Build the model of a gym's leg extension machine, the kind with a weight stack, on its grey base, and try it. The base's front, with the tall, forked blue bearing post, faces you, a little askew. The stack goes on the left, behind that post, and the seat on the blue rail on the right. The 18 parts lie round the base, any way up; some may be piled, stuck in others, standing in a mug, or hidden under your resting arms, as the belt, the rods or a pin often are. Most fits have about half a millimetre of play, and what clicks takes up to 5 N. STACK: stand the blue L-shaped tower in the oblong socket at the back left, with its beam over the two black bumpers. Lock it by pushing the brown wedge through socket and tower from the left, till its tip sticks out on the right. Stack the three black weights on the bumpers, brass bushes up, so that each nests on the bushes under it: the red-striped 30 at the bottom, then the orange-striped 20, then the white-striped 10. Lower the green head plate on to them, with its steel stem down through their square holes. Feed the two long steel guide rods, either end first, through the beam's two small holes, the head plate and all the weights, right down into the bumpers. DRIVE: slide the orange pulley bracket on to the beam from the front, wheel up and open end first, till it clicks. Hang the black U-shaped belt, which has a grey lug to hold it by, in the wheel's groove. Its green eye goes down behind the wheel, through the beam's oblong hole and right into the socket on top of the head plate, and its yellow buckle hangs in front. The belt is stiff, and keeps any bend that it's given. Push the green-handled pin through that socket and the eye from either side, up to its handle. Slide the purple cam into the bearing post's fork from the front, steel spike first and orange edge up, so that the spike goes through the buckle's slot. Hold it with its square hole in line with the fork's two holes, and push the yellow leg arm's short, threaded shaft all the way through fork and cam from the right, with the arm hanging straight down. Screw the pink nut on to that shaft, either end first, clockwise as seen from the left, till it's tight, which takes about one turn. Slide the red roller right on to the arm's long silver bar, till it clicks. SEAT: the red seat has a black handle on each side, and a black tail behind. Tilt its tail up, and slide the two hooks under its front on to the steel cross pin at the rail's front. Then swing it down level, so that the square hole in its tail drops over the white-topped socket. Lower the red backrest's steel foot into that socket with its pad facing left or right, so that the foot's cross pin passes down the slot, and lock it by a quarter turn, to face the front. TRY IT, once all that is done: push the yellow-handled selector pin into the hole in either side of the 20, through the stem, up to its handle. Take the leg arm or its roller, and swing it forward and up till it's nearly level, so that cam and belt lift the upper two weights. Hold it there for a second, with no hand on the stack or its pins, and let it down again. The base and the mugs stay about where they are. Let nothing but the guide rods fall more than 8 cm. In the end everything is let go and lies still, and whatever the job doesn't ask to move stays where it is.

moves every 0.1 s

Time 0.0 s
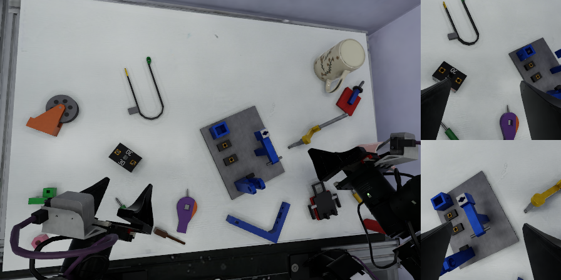C575 R593623260486556581595530496082 L486621244523532592592463489083

R509498497500500501500 L500504502496498499493
R519496494499501502500 L500507504493496497493
R531492487499501504500 L500511506489494496495
R537488481500500505500 L499510508487491495500
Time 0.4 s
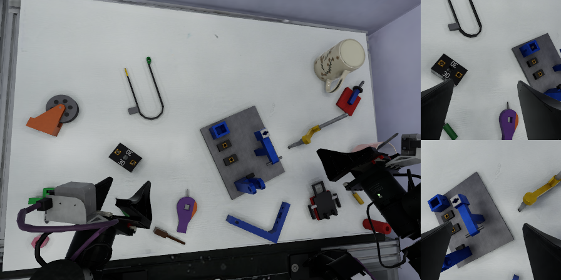C575 R600622259487556582594533492082 L486626245522540589592460496076

R533489478500498505500 L499503508489491495500
R528491473501496506500 L498498508491490495500
R524493470501495506500 L497497508491489496500
R523495468500495506500 L497498507491489496500
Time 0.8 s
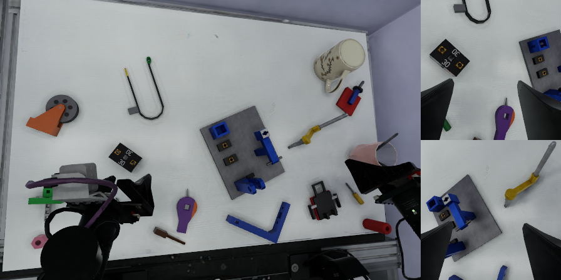C575 R613617252487553584591539489082 L486632247517553583590457510076

R519492464502495506500 L498499508490488497500
R514492462504494506500 L497501508490487497500
R509493461504493506500 L497501508490487497500
R504493459506493506500 L496504508489485498500
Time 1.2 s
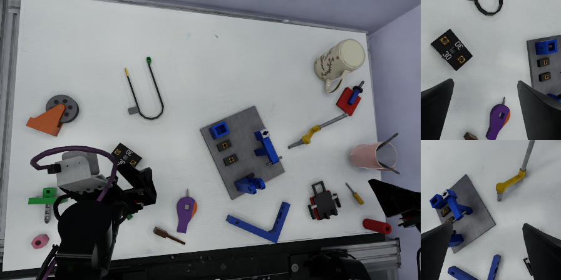C575 R622613241487547587589545489082 L486636249510564576587457525076

R498492458508493506500 L496506509487484499500
R492496464507492505500 L496509509486482500500
R487497471507491504500 L495511509485481501500
R484498483504490503500 L493513507485479503500
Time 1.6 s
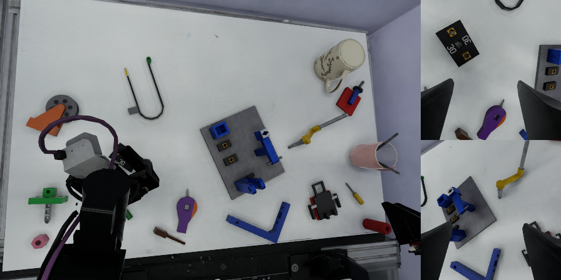C575 R624610231487539591587549492082 L486642251500576565582463544076

R486501491502491502500 L493513506486479505500
R489501496500493501500 L492513506487479507500
R493501498500495500500 L492513505487478509500
R495501499500496500500 L490512505488479510500
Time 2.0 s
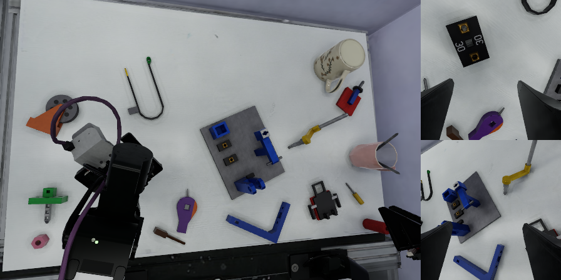C575 R622611229483538591586550495082 L486649253486586550574476563076

R496500499501496500500 L490510504490480511500
R496500500501497500500 L490507502493483510500
R497500500 L490503501495486511500
L491501502496488510500
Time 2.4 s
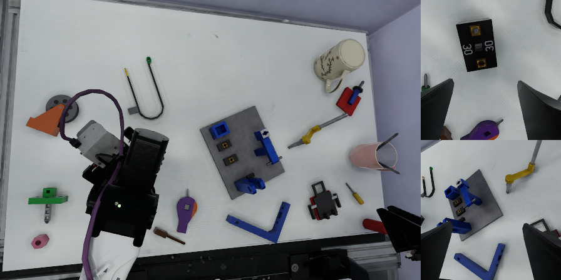C575 R621611229480538590587550498082 L485655253473589538566488574076

L491499503497489510500
L491500502497490510500
L492497501498492508500
L492497501498493509500
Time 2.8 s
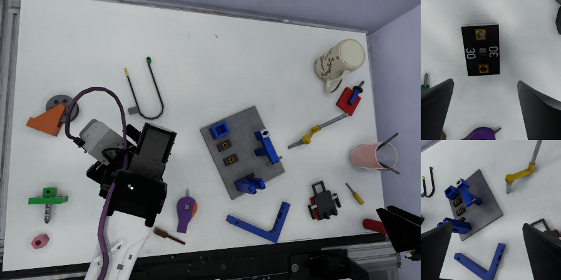C575 R621611229480538590586550498082 L484657254466588532561495579076

L493497502498493509500
L493495502499495508500
L494494501500497507500
L493492500500498505500
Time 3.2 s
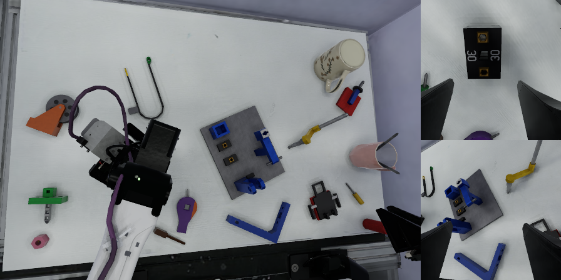C575 R620611229480538590586550498082 L484659254462588529558499582076

L494491500501498505500
L494491500501499504500
L494491501501499504500
L495492501501499504500
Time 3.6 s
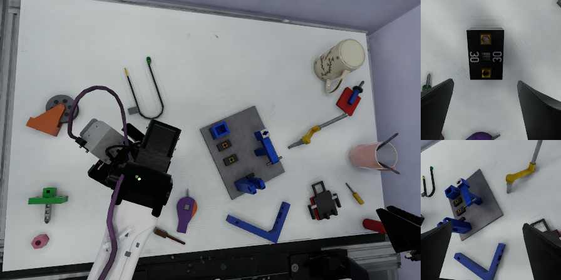C575 R620611229480538590587550499082 L483658254459587528557500582076

L497493501
L498496500
hold
hold
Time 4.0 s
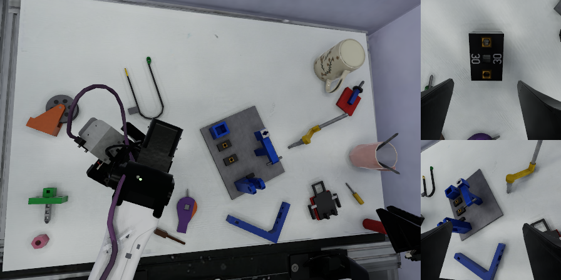C575 R620611229480538590587550499082 L482656254457586529557501582076

hold
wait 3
L498506503
L495512506501500499500
L493518508
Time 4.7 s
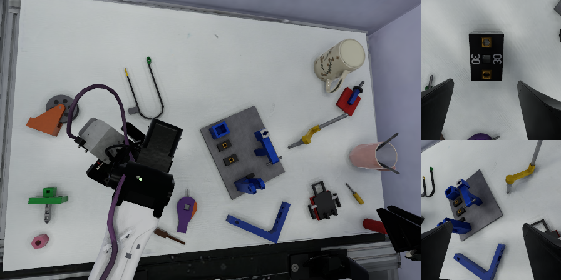C575 R620611229480538590587550499082 L483656255457585530557499582076

L492522508
L490524504
L491523502
L493521501
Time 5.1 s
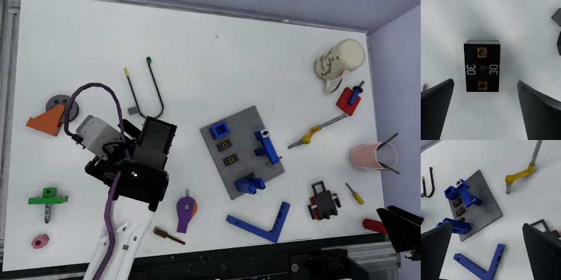C575 R621611229480538590587550499082 L481659257457585531556498583076

L494521501
L494520500
L493520500
L493520499
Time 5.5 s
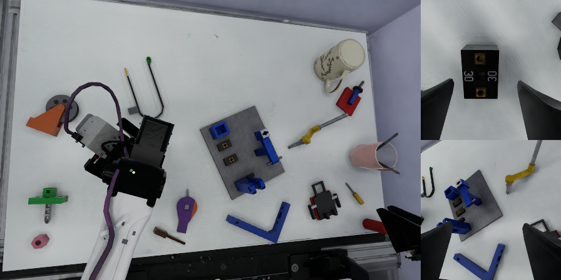C575 R621611229480538590587550498082 L480662258457585531556498583076

L494519499
L495517497
L497515497
L497513496
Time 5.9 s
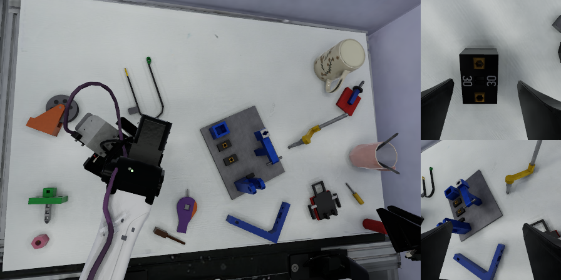C575 R621611229480538590587550498082 L479663259457585532556498583076

L497513495
L496513495
L497512496
L499508498
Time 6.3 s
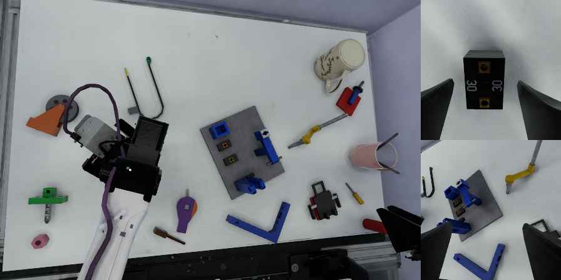C575 R621611229480538590587550498082 L478666258457585529556500583076

L501503500
L502500500
hold
hold
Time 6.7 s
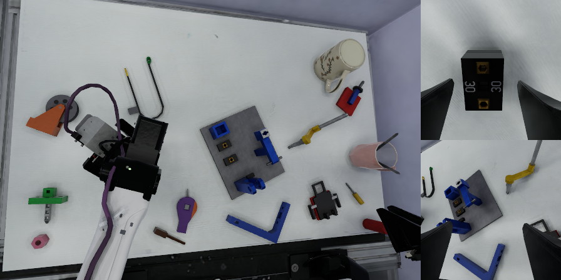C575 R621611229480538590587550498082 L478666258458586530557500582076

hold
hold
L500499499501499500460
L500499499501499500460
L500499500501499500460
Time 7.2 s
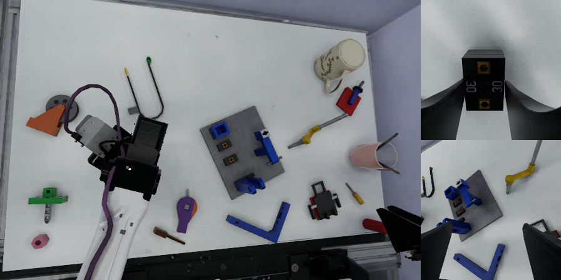C575 R621611229480538590587550498082 L478667258458586529557500582046

L500498500501499500460
L500498500501499500460
L500498500501499500460
hold
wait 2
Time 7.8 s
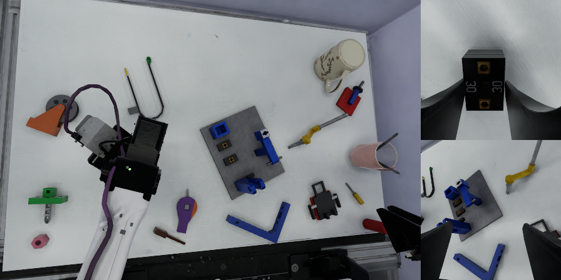C575 R621611229480538590587550498082 L478667258458586529557500582046

hold
hold
hold
L500490500
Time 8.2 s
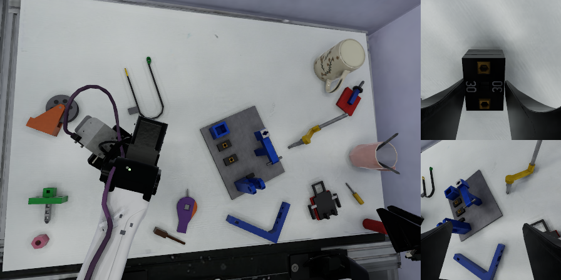C575 R621611229480538590587550498082 L478666258458586529556499583046

L500482500
L504472501
L508463504501503500490
L522463511502506501490
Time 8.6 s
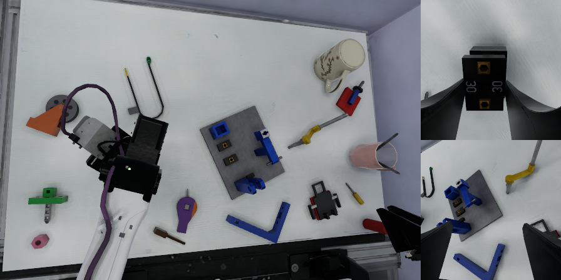C575 R621611229480538590587550498082 L479663256457586527555501583046

L535467518504508501490
L538475519504509501490
L540484519503508502490
L538492517501507503490
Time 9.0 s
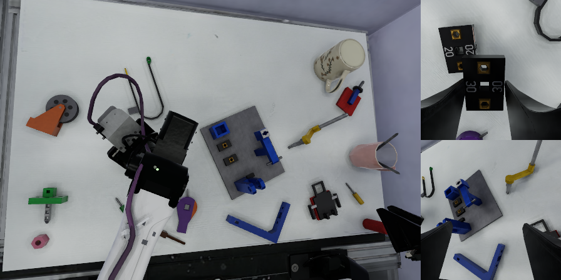C575 R621611229480538590587550498082 L491657260462586534563498577046

L538493516501507504490
L542491516503507503490
L544490514504508503490
L543491513504507503490
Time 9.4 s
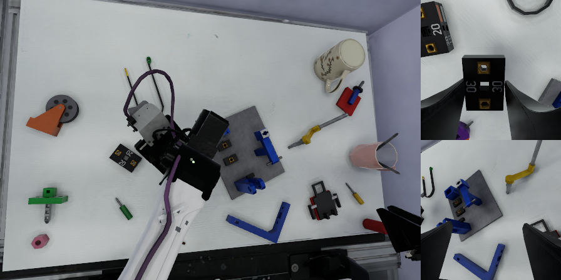C575 R621611229480538590587550498082 L505657263464586537569498572046

L543493512504507503490
L543494510503508503490
L542494509503508503490
L544494508503509503490
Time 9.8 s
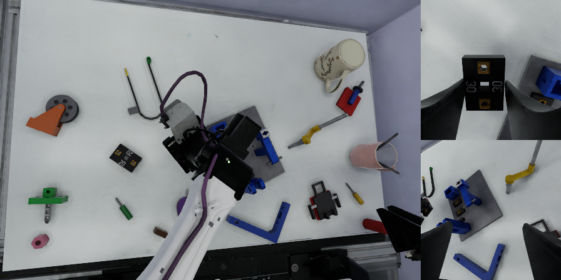C575 R621611229480538590587550498082 L519657264467585541576498565046

L545495506502509503490
L544496505502509502490
L544497503501510502490
L543498500501511502490
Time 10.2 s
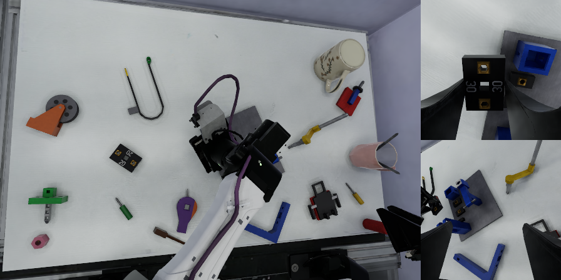C575 R621611229480538590587550498082 L533658264471585544582498558046

L541498500500511502490
L539499499499511501490
L534500499498511501490
L529500499498511501490
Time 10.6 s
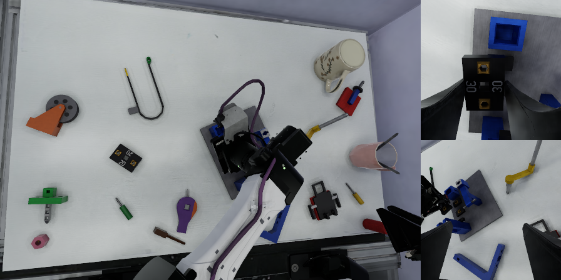C575 R621611229480538590587550498082 L544659263475585546586498551046

L519499499498509501490
L514502500498507501490
L510505501499506501490
L510507502499505500490
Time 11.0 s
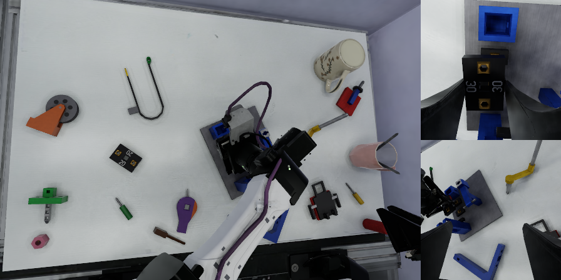C575 R621611229480538590587550498082 L546660262476586545588500548046

L511508503500505500490
L511509503500505500490
L510511503500505500490
L508513503500504500490
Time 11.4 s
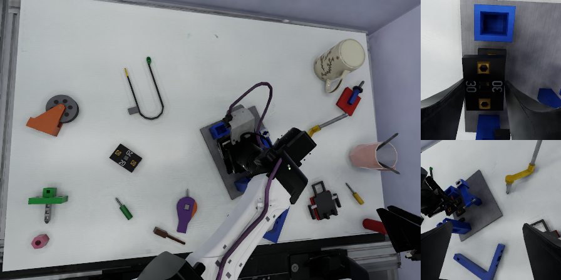C575 R621611229480538590587550498082 L547662263477586545588499547046

L507514502500504500490
L507512502500504500490
L507509502500504500490
L508505503500504500490
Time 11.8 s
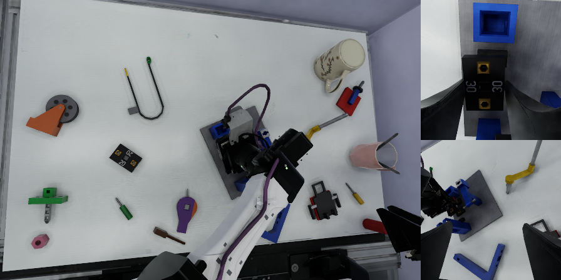C575 R621611229480538590587550498082 L547664263477586545588499547046

L507505502500504500490
L507505502500504500490
L507505502500504500490
L506504501499503501490
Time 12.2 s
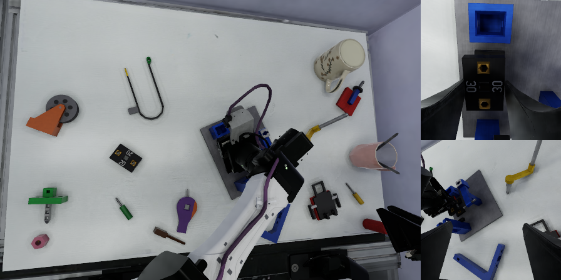C575 R621611229480538590587550498082 L548664263477586546589499545046

L504503501
L503500501
L503494502
L503490503
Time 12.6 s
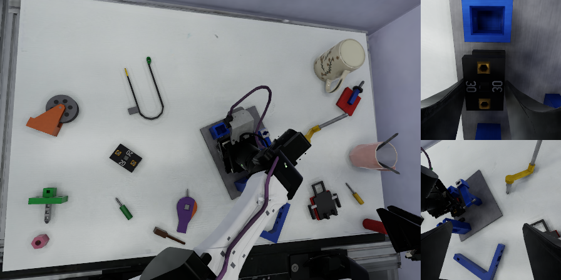C575 R621611229480538590587550498082 L549667263477587544590502543046

L502491503
L500494501
L498497499
L497498499
